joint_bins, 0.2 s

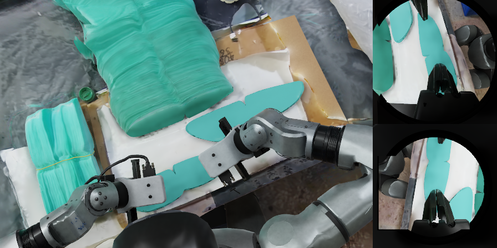R joints -63 -82 72 -34 33 15 46, 158 -87 35, -16 54 -82, 97 26 -2, 0. L joints -48 73 -54 -50 -41 45 -33, 137 36 33, -10 -63 -77, -99 14 1, 0. Camera 147 -45 854, 12 -1 -99, -28 -96 -3

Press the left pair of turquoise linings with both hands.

139 138 118 126 122 136 128 0 127 128 126 130 132 126 123 0
